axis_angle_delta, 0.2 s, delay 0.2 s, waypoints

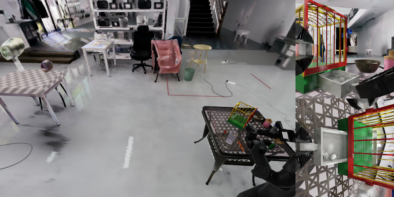R 374 -74 17, 77 33 -55, 39 -92 0, 16. L 415 40 100, 80 -60 0, 0 0 -100, 22. Camera -163 1197 1055, 77 -23 -59, -29 -96 0

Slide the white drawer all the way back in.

right position: 3.0 1.2 0.6; rotation: 0.64 0.70 0.32 0.2; gripper: 0.0
left position: 0.0 -0.1 0.0; rotation: 0.69 0.68 0.26 0.1; gripper: 0.0
